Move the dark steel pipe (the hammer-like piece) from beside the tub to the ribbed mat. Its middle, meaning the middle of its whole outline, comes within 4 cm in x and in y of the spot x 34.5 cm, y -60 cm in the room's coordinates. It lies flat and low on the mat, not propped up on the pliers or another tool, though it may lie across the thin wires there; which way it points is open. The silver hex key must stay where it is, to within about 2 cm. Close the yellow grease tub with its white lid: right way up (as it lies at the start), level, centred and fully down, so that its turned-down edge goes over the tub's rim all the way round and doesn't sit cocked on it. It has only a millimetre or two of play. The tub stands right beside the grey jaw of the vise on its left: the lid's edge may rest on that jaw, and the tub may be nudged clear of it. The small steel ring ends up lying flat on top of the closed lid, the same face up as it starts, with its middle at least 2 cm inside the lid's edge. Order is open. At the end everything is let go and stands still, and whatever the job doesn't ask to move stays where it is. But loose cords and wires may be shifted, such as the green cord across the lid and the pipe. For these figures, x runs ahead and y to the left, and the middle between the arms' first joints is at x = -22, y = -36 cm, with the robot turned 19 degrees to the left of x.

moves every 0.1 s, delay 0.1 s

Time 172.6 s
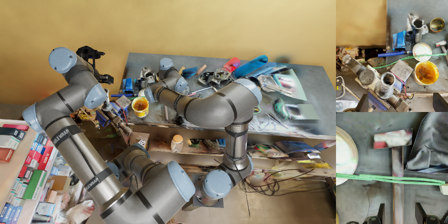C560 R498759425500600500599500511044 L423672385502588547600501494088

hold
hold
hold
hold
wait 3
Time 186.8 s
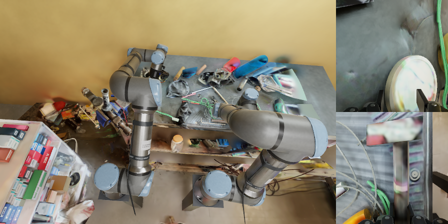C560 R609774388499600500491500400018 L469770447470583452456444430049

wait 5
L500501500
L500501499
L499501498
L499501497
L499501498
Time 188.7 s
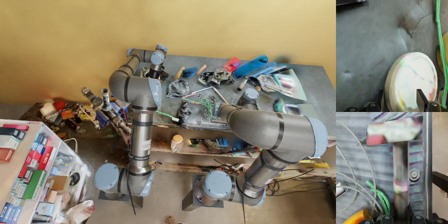C560 R609774388499600500491500400021 L468770446471583452456444430049

R500488500500500500515 L498490495
R500477500 L497490494
R495457507 L497490493
R490440514 L496489492
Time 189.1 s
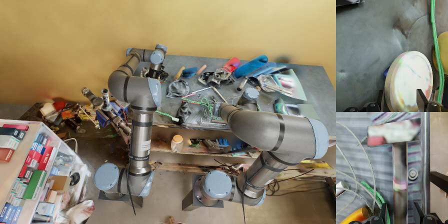C560 R609772388499600500491499400039 L468768445470583452456444430049

R474442533 L496489491
R460449549 L496489491
R448462564 L496489490
R440473573 L496489490
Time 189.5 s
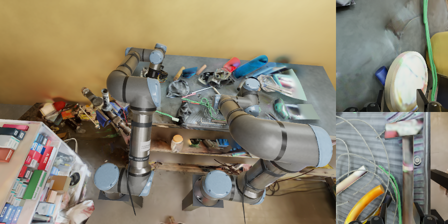C560 R604759395499600500491500400039 L467766443470583452456444430049

R436481579 L496489491
R434486581 L496489491
R433488582 L497492493
R432489582 L498495495
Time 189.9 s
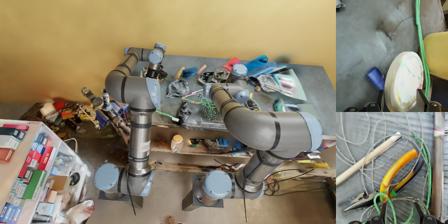C560 R589753413499600500491500400039 L466763441470583452456444430049

R434498577 L499497497
R435506572 L500499499
R443518557
R451528544
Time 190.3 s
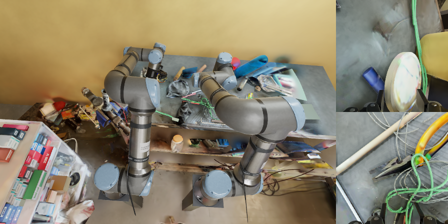C560 R573752431499600500491500400039 L465762440470583452456444430049

R462530529
R472529520
R482522512
R489514507
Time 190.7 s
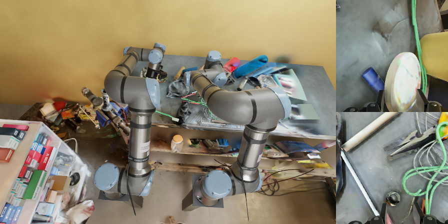C560 R563758439499600500491500400039 L465762440470583452456444430049

R494508504
R497504502
R498503502
R499502501
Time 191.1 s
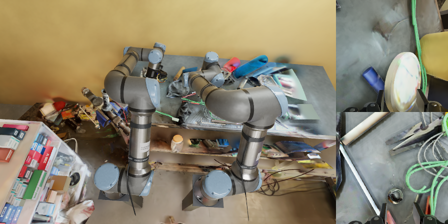C560 R561761440499600500491500400039 L465762440470583452456444430049

R499501501
hold
hold
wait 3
R497489498501504502461
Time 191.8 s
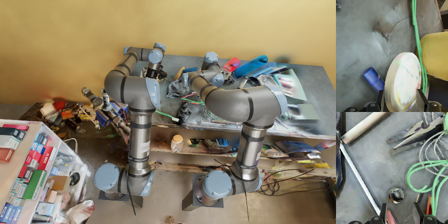C560 R561761441499600500491500400039 L465762440470583452456444430049

R494479496501508504461
R485459491501519508461
R477442486501528512490
R464442483499537516474
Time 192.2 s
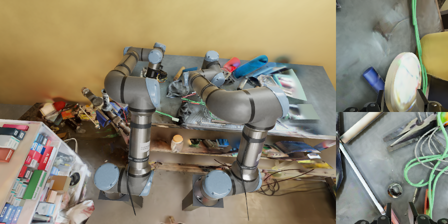C560 R559757440496600501484500401018 L465762440470583452456444430049

R453446482496544519490
R442464482492547521500
R434479482489549523500
R429492483487550523500
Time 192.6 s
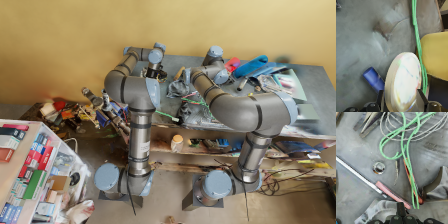C560 R549745436482598502452493412000 L465762440470583452456444430049

R426500484486550524500
R424505484485550524500
R423507484484549524500
R423508484484549524500
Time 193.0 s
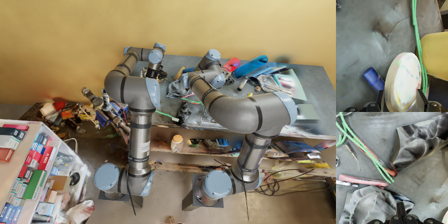C560 R531744432464593502424472441000 L465762440470583452456444430049

R423509485484549525500
R423510485484549525500
R422512485484549525500
R419522487487543527500
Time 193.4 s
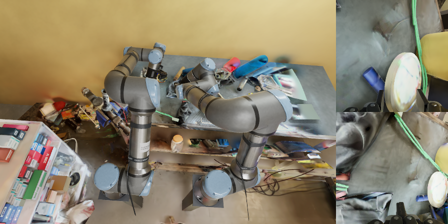C560 R513746428448585509415451480000 L465762440470583452456444430049

R416532490490538528500
R423545496499521526500
R432555501506507523500
R445555504509498517500
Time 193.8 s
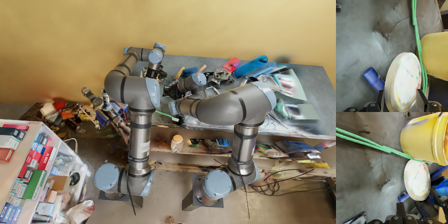C560 R493754427435573522427433510000 L465762440470583452456444430049

R455553506510494513500
R466544506508495508500
R473535506505496505500
R482523504503498502500
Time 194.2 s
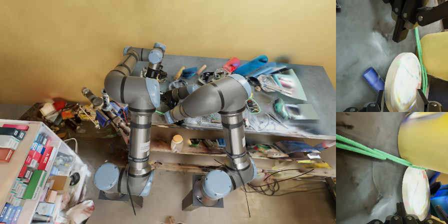C560 R481766428427563525435424503000 L465762440470583452456444430049

R489514502
R494507501
R497504501
R499502500
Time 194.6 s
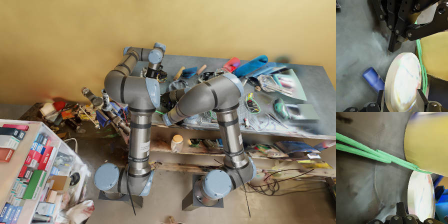C560 R478770428425562525436423501000 L465762440470583452456444430049

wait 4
R499501503
R497503506
R493502507
R490501507
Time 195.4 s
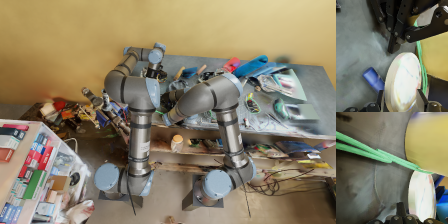C560 R477771429425562525436423501000 L465762440470583452456444430049

R489498506
R490495504
R492493503
R494491503
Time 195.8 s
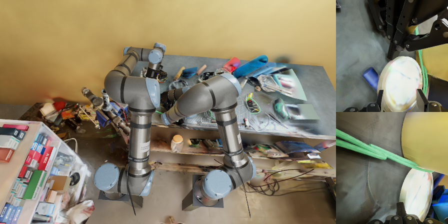C560 R475771430425562525436423501000 L465762440470583452456444430049

R496491502 L501500501
R497492502 L502501503
R498494501 L503502504
R499496501 L503503505
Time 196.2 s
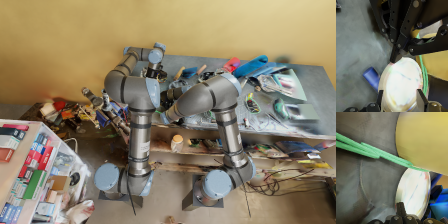C560 R474770431426562525436423501000 L465762440471583452456444430049

R499497501 L503504504
R499498501 L502503502
R499498501 L501503501
L501502500
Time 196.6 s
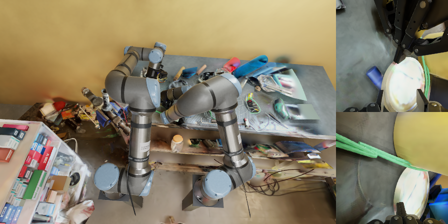C560 R474769431426562525436423501000 L466762441471583452456444430049

L501502500
hold
hold
hold
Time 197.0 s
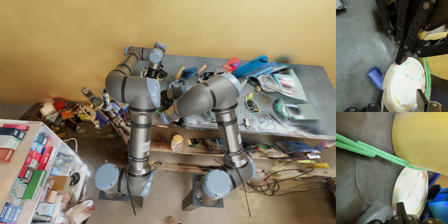C560 R474769431425562525436423501000 L466763441471583452456444430049

hold
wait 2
R507493497500500500539 L499500500500500500486
R513485495500500500539 L499500500500500500486
R525473492499500500539 L499500500500500500486
